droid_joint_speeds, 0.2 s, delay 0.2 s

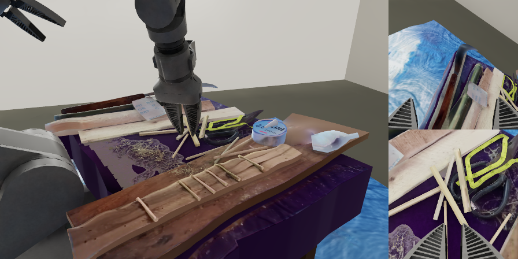R joints 6 -35 -114 -78 88 -32 -5, 580 -89 36, 30 28 -91, 69 -73 0, 22. L joints 114 -15 -28 -167 -57 72 26, 355 280 251, 77 2 -64, 33 -87 37, 119. Camera 228 -706 348, 47 78 -40, 86 -52 0

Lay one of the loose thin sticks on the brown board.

[-0.01, 0.00, 0.01, -0.01, 0.01, -0.01, -0.03, 0.80, 0.00, 0.00, 0.00, 0.00, 0.00, 0.00, 0.00, 0.01]
